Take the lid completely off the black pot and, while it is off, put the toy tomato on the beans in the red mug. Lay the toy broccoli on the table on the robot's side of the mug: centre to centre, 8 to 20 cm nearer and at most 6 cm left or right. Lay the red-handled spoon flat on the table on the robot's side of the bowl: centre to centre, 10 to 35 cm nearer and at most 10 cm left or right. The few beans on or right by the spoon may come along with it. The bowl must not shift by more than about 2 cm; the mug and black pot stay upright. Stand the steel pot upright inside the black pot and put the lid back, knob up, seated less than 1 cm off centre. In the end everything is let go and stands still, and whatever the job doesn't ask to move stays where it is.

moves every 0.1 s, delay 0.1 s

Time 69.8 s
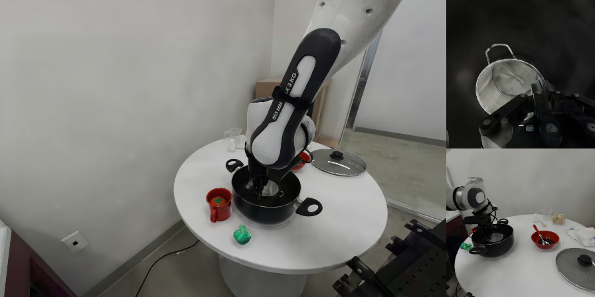C527 R523611360500600501428501430006e570456307

R501498499499500500534
R501498499499500500524
R501484499500499501515
R501470499500497502506
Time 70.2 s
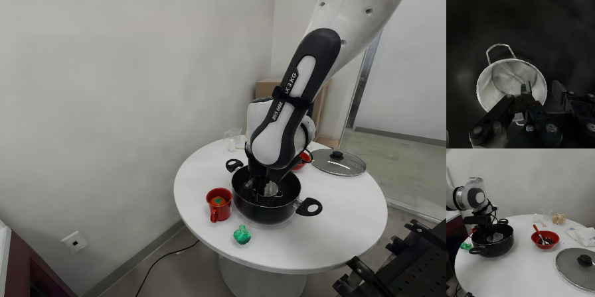C527 R523611360500600501428501430037e570455307

R504453505502494505500
R509439508503491507500
R519442515503489507500
R527449520502489507500
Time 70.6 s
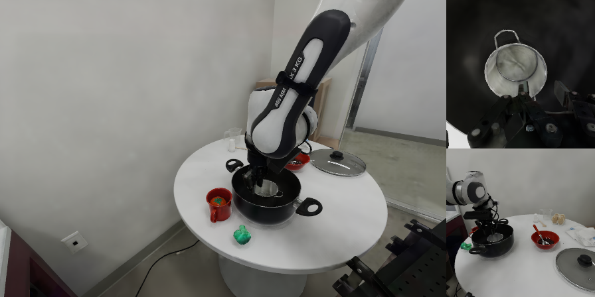C527 R522602364495600504431500427041e575451305

R528462519501490506500
R528475522501490506500
R526484524501490506500
R525489528502489507500
